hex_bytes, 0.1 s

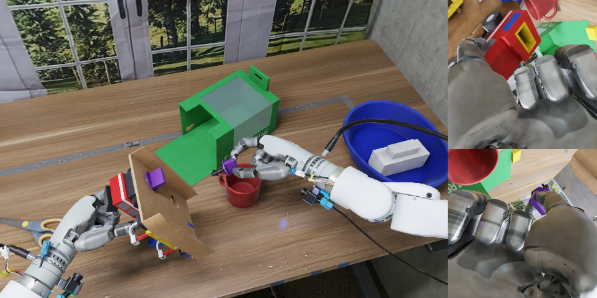R 19 671 470, -82 55 -12, 10 -8 -99, 3, tips -49 -155 228, -49 -169 231, -23 -143 136, -2 -144 133, 17 -151 126. L -152 638 349, 96 23 15, -22 29 93, 47, tips -80 138 221, -87 204 222, -45 148 126, -24 150 123, -4 157 116. Camera 852, 0 79 61, 100 0 0

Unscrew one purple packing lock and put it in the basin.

84A77F7AD81182C885FFF800800800800800800800800800800800800800800800800800800800800800F30800800800800800800800800800800800800800800800
